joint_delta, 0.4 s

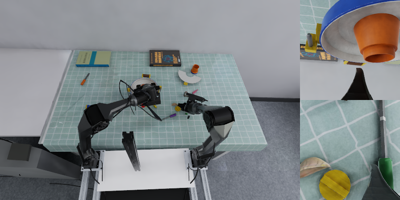R joints 13 96 -35 -58 20 91, 312 -286 27, 40 -21 -89, -41 -91 3, 32. L joints -59 110 -94 47 65 97, 365 3 199, 70 11 -71, -16 99 0, 58. Camera -194 -8 968, 52 -2 -85, -1 -100 2

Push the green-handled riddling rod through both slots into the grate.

R491520500446485554501 L500500500500500500501
